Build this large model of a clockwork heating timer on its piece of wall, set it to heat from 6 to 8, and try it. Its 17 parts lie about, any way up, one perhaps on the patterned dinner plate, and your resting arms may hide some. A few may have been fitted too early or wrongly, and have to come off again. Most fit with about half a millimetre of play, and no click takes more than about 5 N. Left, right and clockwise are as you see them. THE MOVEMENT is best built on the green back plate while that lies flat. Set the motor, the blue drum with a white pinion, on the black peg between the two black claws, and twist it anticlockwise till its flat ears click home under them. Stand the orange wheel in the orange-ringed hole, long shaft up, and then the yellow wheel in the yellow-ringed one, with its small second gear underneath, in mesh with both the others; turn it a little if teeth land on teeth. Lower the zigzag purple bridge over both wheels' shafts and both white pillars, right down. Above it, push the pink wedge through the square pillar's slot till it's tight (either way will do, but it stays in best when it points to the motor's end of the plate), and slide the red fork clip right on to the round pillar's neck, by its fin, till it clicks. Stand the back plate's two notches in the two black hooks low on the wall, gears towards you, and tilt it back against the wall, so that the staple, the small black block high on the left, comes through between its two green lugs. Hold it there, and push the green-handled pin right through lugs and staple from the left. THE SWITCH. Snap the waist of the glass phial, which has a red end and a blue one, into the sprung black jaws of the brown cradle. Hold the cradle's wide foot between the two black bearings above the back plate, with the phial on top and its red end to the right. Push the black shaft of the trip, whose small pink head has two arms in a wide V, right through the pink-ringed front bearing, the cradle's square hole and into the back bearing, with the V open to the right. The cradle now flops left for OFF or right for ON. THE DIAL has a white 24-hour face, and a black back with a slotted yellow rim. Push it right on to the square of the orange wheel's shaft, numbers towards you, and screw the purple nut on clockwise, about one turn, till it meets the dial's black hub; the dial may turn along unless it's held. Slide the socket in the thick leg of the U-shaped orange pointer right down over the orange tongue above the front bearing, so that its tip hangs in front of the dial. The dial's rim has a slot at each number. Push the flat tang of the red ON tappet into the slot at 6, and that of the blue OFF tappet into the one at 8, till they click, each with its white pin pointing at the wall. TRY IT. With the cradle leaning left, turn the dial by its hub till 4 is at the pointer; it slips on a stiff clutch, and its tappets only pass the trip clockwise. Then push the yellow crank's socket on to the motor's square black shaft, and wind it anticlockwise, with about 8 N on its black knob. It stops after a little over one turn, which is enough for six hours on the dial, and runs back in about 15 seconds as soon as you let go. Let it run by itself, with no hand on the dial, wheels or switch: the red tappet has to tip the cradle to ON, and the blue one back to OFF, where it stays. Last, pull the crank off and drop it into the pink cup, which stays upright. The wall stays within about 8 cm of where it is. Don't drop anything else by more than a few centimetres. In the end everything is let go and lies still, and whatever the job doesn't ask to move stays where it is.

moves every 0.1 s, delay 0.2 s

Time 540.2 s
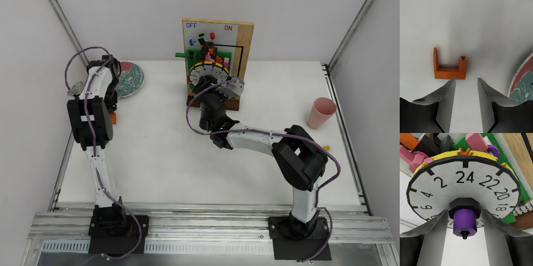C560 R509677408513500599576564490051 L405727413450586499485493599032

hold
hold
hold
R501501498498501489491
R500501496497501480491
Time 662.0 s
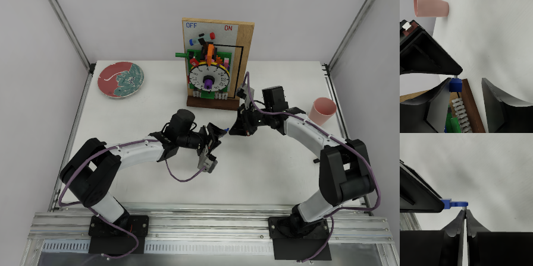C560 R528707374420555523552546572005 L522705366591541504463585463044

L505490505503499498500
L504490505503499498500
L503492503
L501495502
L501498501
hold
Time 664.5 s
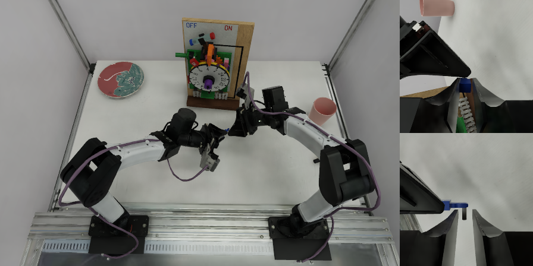C560 R528707374420555523552546572023 L523703367592540506465587465018

L498500501
L498500501
L498500501
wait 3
R510493497 L489499509497499500490
R521486494 L480498518495497500490
R532487495497505497508 L470495530483489498490
R539488498496510494508 L467491536472483495490
R543502504492522489506 L468486536463479492490
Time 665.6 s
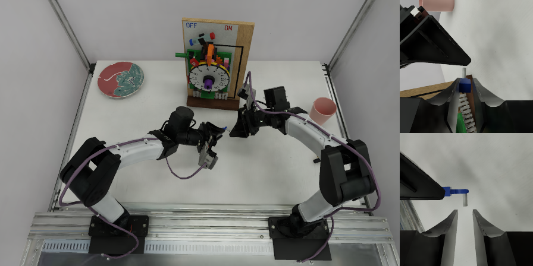C560 R531707373420556522553548570025 L520703370591540509466586462018

R548519508486532483500 L468486533457477490490
R556531510482542479500 L466490528453476488490
R563539509479549478500 L464494524450476487490
R569540504480553477500 L463497521449476486490
R573538502482555477500 L463496519449476484490
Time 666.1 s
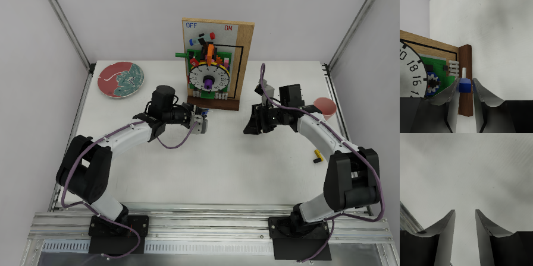C560 R548709376439571537579546541031 L504695389590535526497564423018

R575532499486556477500 L463494517449476483490
R577527497488557477500 L463492515450476481490
R578522493492557476500 L466488513451477479490
R579518490494557476500 L469485511452477477490
R581515484497557475500 L476482510452478475490
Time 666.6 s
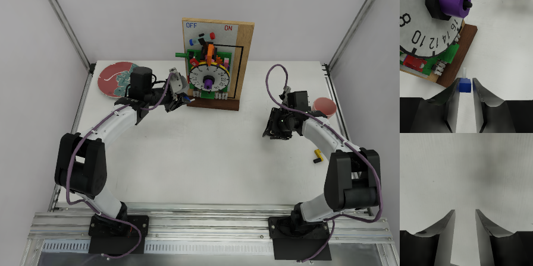C560 R568720376479587545594531484031 L489689399586534538533520408018

R582510481499557474500 L482479510453478474490
R583505477502556472500 L489476512453478473490
R582500474504555471500 L493475513454477473490
R579498472506551471500 L497472514454477471490
R576496472507546471500 L497470516455475471490
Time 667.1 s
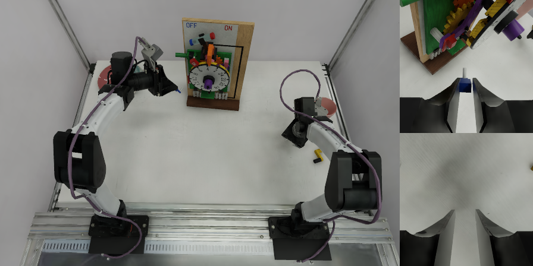C560 R594726372531588537567507426031 L479678407581530550558459429018

R567504480505534476500 L497468520456474470490
R560512491504523481500 L496467523458474469490
R543511496503514485500 L499475521464478473490
R529509497501508488500 L502484518470481477490
R517502495499504490500 L509497512479487485490
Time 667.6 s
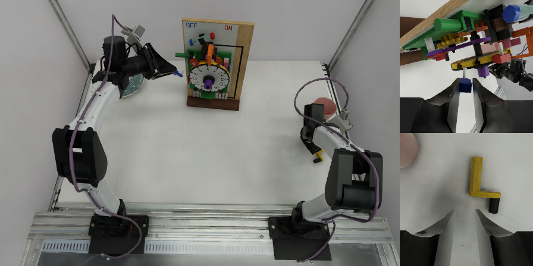C560 R614729367558578524536502407031 L479663414576527559549417474018

R515498495499504491500 L515506508486492491490
R513499493498503491500 L512507506492495496490
R513499492497503491500 L511508505496498498490
R511500492497503492500 L506508505
R510500492497503494500 L503508506
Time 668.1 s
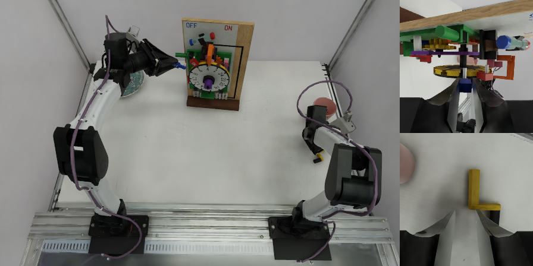C560 R616729368560576525534504406031 L481662416573528562540409494018

R507500494497502495500 L502508505
R504500496498501497500 L503509505
R502500498 L503508504
L502506502
L502503500
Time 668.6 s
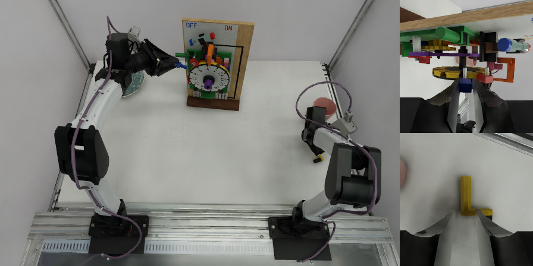C560 R618729366566572522532499405031 L481662417573528563540408495018

hold
hold
hold
hold
hold
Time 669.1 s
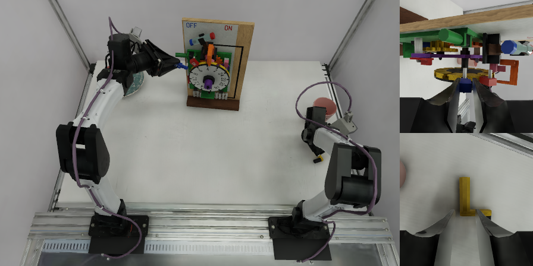C560 R619729366566572521532499405031 L482664417573529562540408496018

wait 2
L502500498
L503500498
L505501497
L505499497
L503498498
L501496498
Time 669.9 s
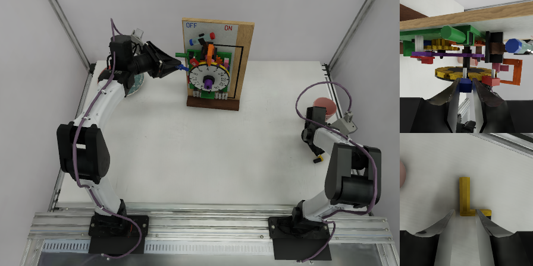C560 R619729366566572521532499405031 L483665416573530562540408496018

L499494499
L499494499
L499493499
L499493499
L499493498
L499493498
L499494498
L499494498
L500494499
L500496499
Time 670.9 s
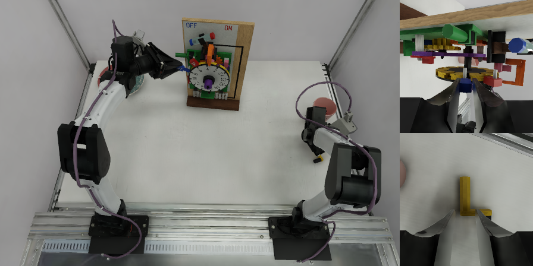C560 R618729366566572521532499405031 L484666416573530562540409496018

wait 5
L501500501
L502500501
L504501501
L505502500
L506502500
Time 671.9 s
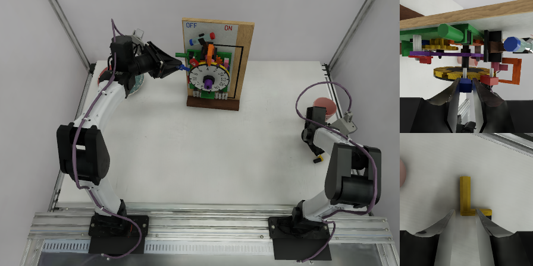C560 R618729366566572521532499405031 L484665416573529562540408496018

L506503500
L505503500
L504504500
L503504500
L502503500
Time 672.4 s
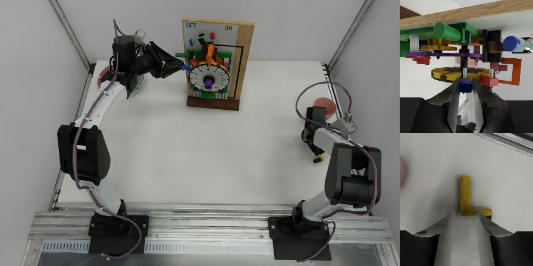C560 R618729366566572521532499405031 L485664416572529563540409495018

L502503500
L502503500
L502503500
L502503500
L501503500
L501502501
L500502501
hold
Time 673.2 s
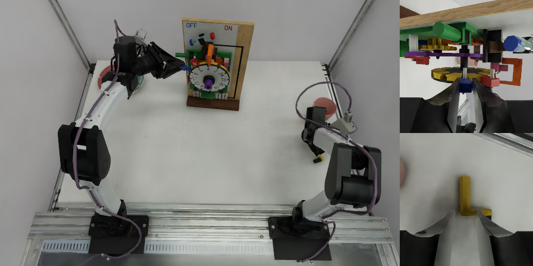C560 R618729366566572521532499405031 L486665416573529563540409495018

L500502501
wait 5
L503501499500500502490
L505501498500500503490
L507501498500499505490
L508501497500499506490
L508501496500500506490
L509503495499501505490
L508503495499502504490
L507504495498502503490
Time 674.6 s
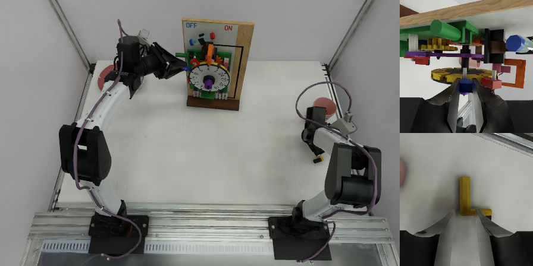C560 R618729366566572521532499405031 L488666415571531563543410496018

L508504494498503502490
L508505494498503502490
L510506493497503502490
L512508492497504502490
L512508491497504502490
